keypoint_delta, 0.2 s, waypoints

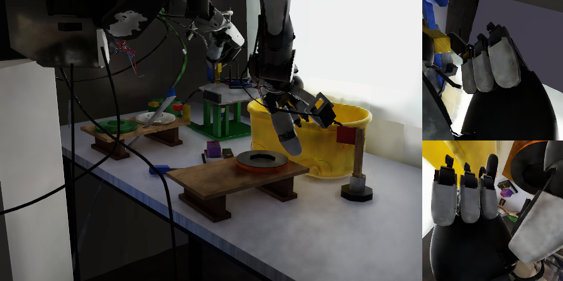R 175 321 999, 0 100 0, -13 0 -99, 68, tips 31 120 77, 34 27 83, 22 77 10, 38 76 -3, 52 74 -17. L 18 255 1563, -1 100 1, 67 0 74, 18, tips 33 -90 72, 34 -46 74, 21 -71 12, 36 -70 -1, 51 -70 -13. Camera 438, 0 30 95, 100 0 0

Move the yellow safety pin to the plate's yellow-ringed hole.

R499500500503500506502500494t500499500i500500500 L500497500517500520485501484t499492502i500507502
